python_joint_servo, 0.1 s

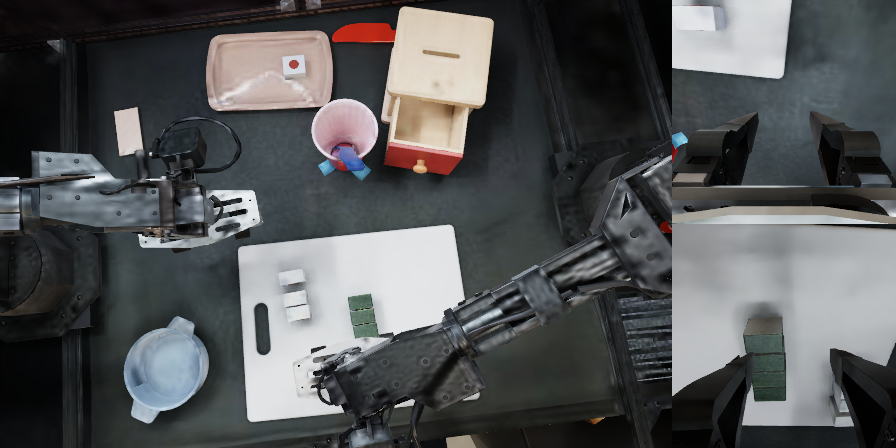R joints 21 29 -12 0 73 -72, -179 -16 82, 0 -1 -100, -6 100 -1, 60. L joints 1 -2 32 5 58 -96, 21 157 92, 8 -1 -100, -8 100 -2, 49. Camera -111 -7 714, 19 -1 -98, -12 -99 -1
right.servo_j([0.370, 0.512, -0.217, 0.005, 1.271, -1.253])
right.gripper.move(0.060)
left.servo_j([0.019, -0.030, 0.562, 0.083, 1.013, -1.684])
left.gripper.move(0.049)

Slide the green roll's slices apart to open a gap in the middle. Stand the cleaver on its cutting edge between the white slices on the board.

right.servo_j([0.361, 0.470, -0.150, -0.005, 1.243, -1.261])
right.gripper.move(0.061)
left.servo_j([0.082, -0.086, 0.665, 0.125, 0.971, -1.644])
left.gripper.move(0.044)
